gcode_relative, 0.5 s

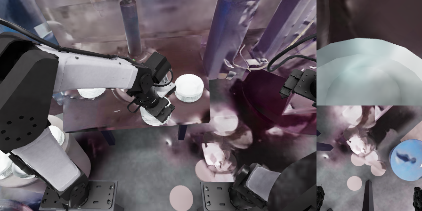R 195 -381 187, 28 -22 -93, -61 -79 0, 94. L 275 9 33, 21 -22 -95, -65 -76 3, 93. Camera -82 -9 561, 58 2 -81, 2 -100 -2

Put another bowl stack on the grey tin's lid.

T1 G91 G1 X0.0 Y0.0 Z0.0 A0.0 B0.0 C0.0 S94.0
T2 G91 G1 X-3.6 Y0.8 Z21.5 A0.1 B0.1 C-0.1 S72.6
